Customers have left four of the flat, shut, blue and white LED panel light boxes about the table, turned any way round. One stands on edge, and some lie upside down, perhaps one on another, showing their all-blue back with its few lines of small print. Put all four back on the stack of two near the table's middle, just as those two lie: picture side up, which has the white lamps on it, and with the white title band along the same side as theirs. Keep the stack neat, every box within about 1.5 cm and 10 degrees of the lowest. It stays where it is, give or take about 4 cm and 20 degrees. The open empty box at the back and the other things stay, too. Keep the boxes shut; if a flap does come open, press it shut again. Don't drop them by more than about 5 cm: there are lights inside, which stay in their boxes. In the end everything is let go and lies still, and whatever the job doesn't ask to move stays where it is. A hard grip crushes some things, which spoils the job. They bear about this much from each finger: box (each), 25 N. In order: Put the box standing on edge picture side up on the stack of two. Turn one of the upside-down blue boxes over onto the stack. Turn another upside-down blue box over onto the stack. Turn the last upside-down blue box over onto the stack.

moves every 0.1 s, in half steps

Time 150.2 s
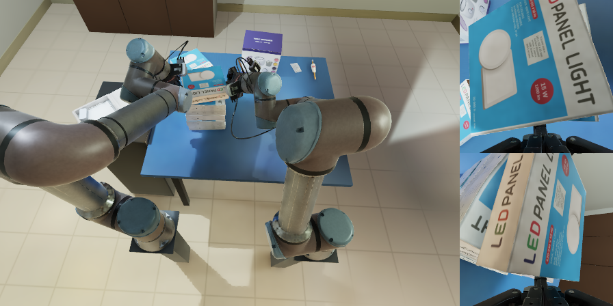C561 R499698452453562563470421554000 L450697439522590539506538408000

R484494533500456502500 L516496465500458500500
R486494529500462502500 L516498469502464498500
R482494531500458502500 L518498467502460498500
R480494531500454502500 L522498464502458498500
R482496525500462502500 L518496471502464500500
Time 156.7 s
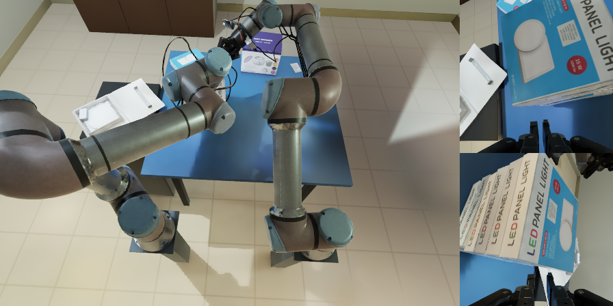C561 R488690475428561466442421481025 L465687412466589529591539487015

R616402502500500500540 L398400447500500500540
R592420502500500500540 L419420458500500500540
R566440499502500500540 L442440470502500500540
R538462499502500500540 L465466482502500500540
R520478499502500500532 L481482491500500500540
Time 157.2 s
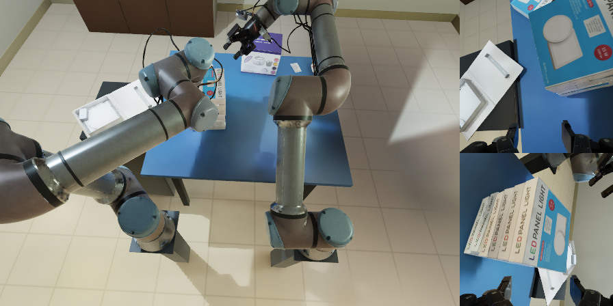C561 R500680475428561466442421482076 L454677406466589530591539487061

R510484499502500500516 L492492495500500500534
R504488498502500500508 L496496498500500500520
R502490498500500500507 L498498498500500500510
R500494498 L500500500500500500506
L500500500
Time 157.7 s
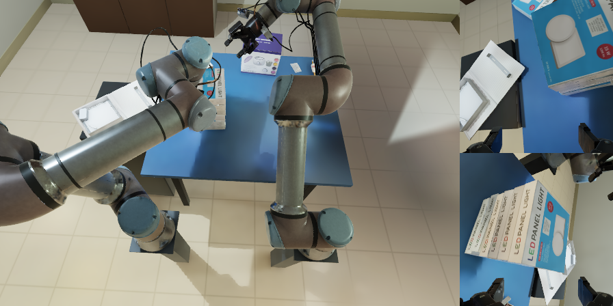C561 R501678475428561466442421481087 L453676406466589530591539487088

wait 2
R498504500
R498504502
R498504502
R498504502
R498504500
hold
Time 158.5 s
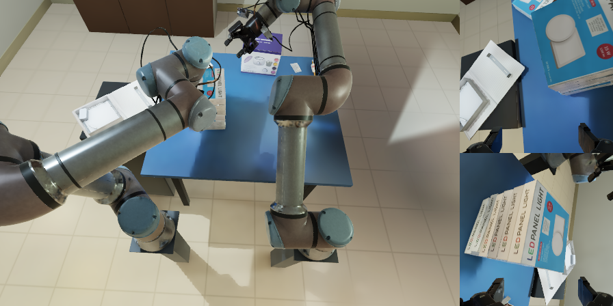C561 R501678475428561466442421481087 L453676406466589529591539487088

hold
hold
hold
R503506510506500496460
R504514522511498491460
R506518532517496485460
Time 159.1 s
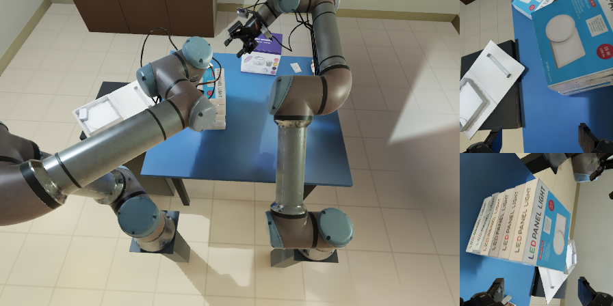C561 R501679476429562467441422480079 L453676406466589530591539487088

R507522538521496483490
R504518532517496485460
R506518534521496483460
R507518538525496478460
R507518540526496476460
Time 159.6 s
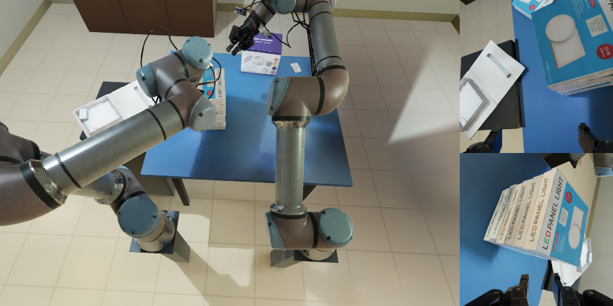C561 R502682481436572472434430471024 L453676406466589530591539487088

R507518544530496474468
R509518543532494472484
R509516545532494472492
R507510536527496478493
R507510536527496478500
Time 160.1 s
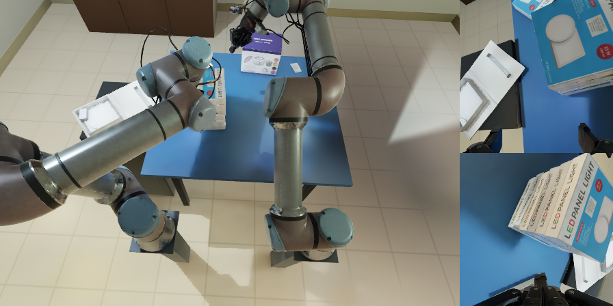C561 R503686487447583482427445460000 L453676406466589530591539487088

R507512536527496478500
R509514539528496476500
R506510532523496480500
R508510533525496478500
R507510536526496476500
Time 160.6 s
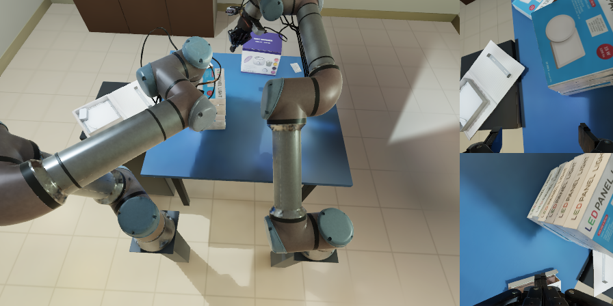C561 R504689492457590492423459452000 L453676406466589530591539487088

R509512539528494474500
R506508532525496480500
R506510534525496478500
R507510536527496478500
R509512539528494476500
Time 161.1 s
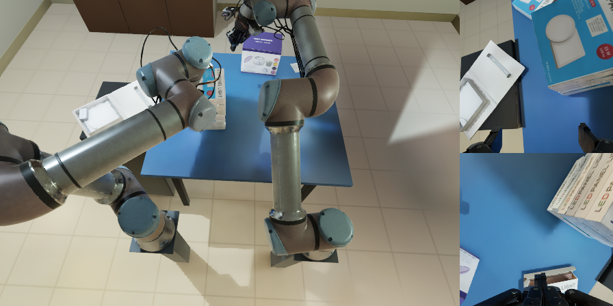C561 R505692498468595503420475446000 L453676406466589530591539487088

R506508532525496480500
R508508533525494478500
R508510535527494478500
R509510539528494476500
R506508534525496480500
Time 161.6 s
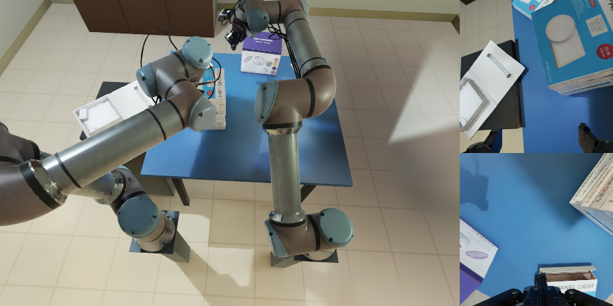C561 R505694503478596515420491441000 L453676406466589530591539487088

R507508536525496478500
R507508536527496478500
R509510539528496476500
R506506532523496480500
R506508534525496478500
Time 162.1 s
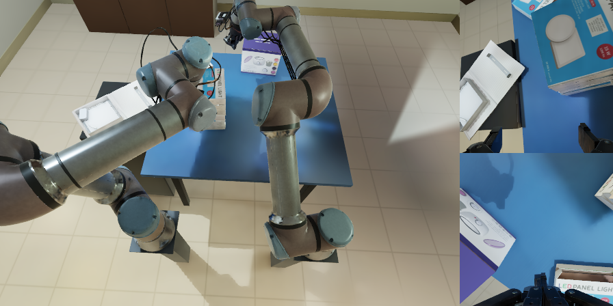C561 R506697508489596527421508439000 L453676406466589530591539487088

R506510534525496478500
R507514538526496476500
R506514532523496480500
R508518535525496478500
R509520537526496476500
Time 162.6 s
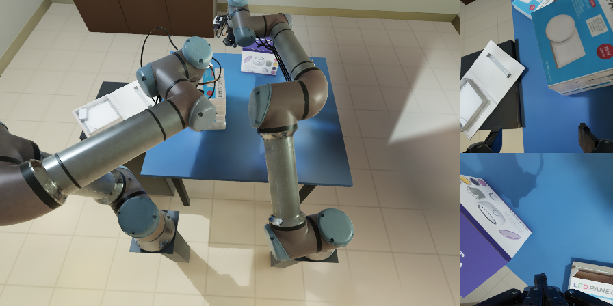C561 R507699513498592539424524440000 L453676406466589530591539487088

R509520541528494474500
R508516532523496478500
R508516533525496478500
R508516535525496478500
R509518539526496476500
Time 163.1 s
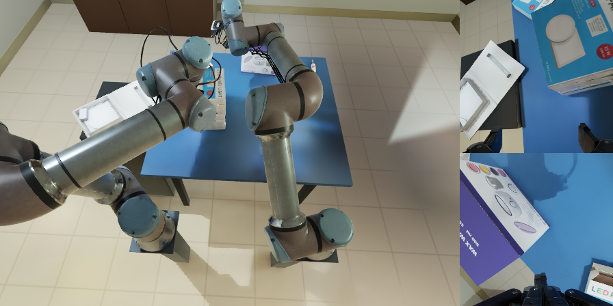C561 R508701519508586551429541442000 L453676406466589530591539487088

R508514532523496480500
R508516532517496485500
R508518533511498489500
R511520537507498491500
R511520541506500494500
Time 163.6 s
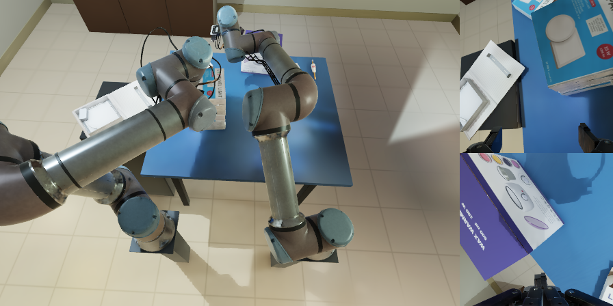C561 R509705524513581558434550445000 L453676406466589530591539487088

R511518543506500496500
R513518543506500496500
R515518543506500496500
R512514535506500496500
R512514533
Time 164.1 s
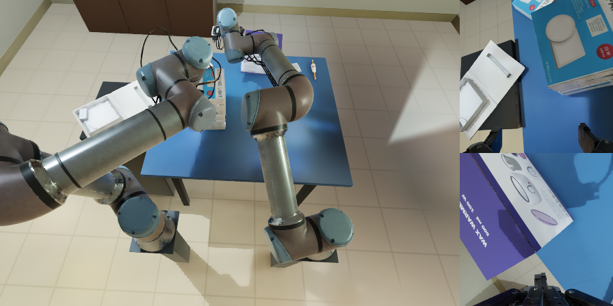C561 R510708530515579560435553446000 L453676406466589530591539487088

R512514529
R510514529
R510514527
R510512525
R510512523
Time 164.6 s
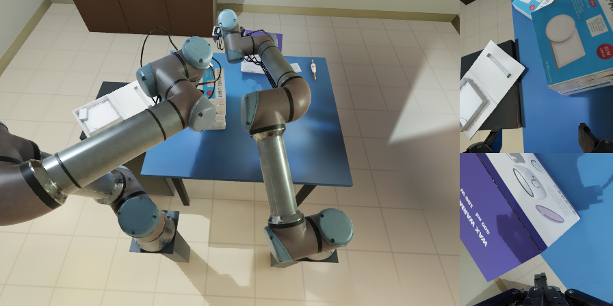C561 R512710534515578560435554446000 L453676406466589530591539487088

R510510521
R507510520
R507508520
R507508518
R507506516
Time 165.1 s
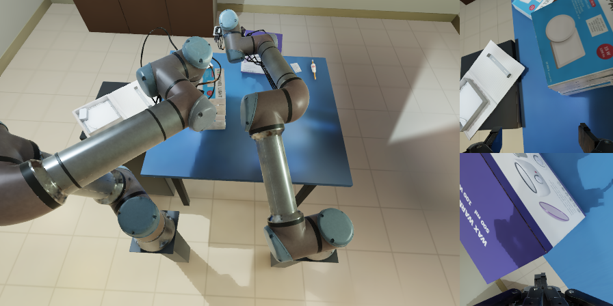C561 R512712536516578560435554446000 L453676406466589530591539487088

R507506514
R505504512
R505504512
R505504510
R505502510
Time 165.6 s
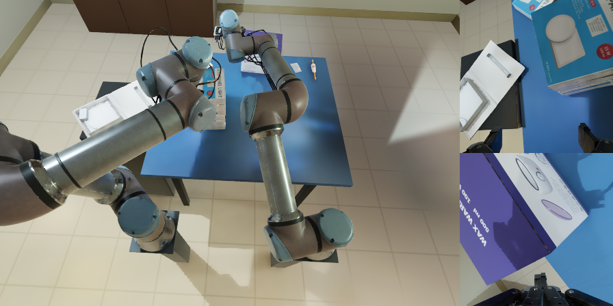C561 R513713538516578560435554446000 L453676406466589530591539487088

R505502510
R505502508
R505502508
R505502508
R505502508
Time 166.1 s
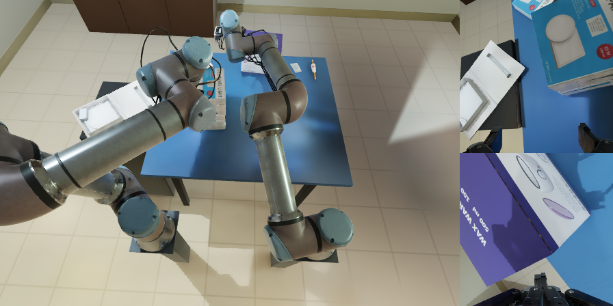C561 R513714539516578560435554446000 L453676406466589530591539487088

R505502510
R505502510
R505502510
R505502508
R504500506
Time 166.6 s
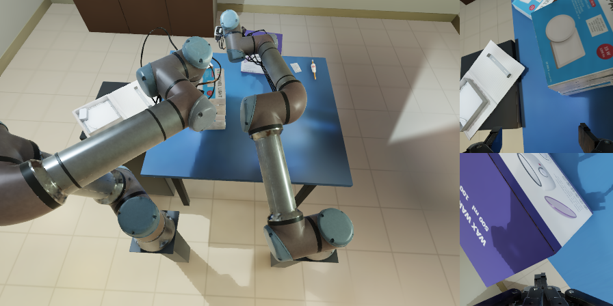C561 R513714540516578560435554446000 L453676406466589530591539487088

R502500504
hold
hold
hold
hold
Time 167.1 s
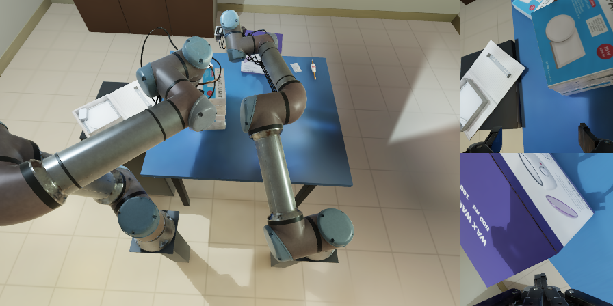C561 R514714540516578561435554447000 L453676406466589530591539487088

hold
R508500501
R514500501
R516500503
R518502503
R518498503
R516494503
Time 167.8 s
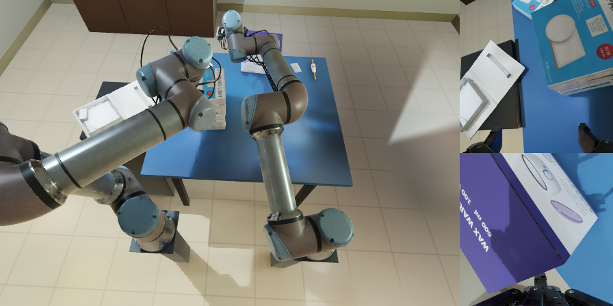C561 R516715541516578560435554446000 L453676406466589530591539487088

R516494501
R514496499
R512494497
R512494495
R510494495
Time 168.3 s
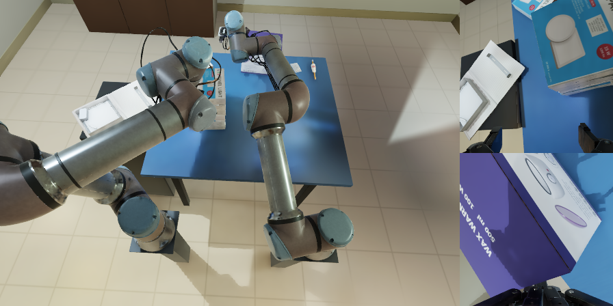C561 R518716541516578560435554446000 L453676406466589530591539487088

R512494493
R510494493
R508494495
R508494495
R506494496
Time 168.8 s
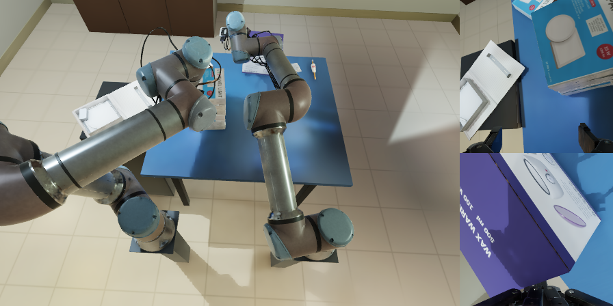C561 R519716540516578560435554446000 L453676406466589530591539487088

R508494495
R508494495
R508494493
R506494496
R506494496
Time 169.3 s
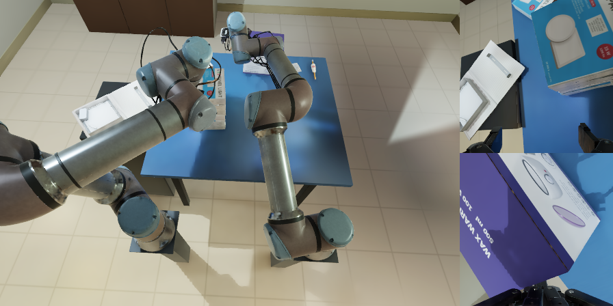C561 R520716539516578560435554446000 L453676406466589530591539487088

R506494496
R508494495
R508494493
R508494495
R506494496
